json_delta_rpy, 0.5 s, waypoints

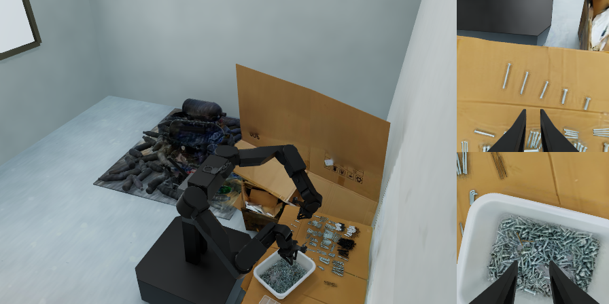R 499 -97 132, 40 -8 -91, -20 -98 -1, 35. L 449 243 106, -47 -4 -88, -9 100 0, 15. Camera 663 -1256 1546, -34 76 -56, 91 41 0

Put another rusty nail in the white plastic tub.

{"done": true}
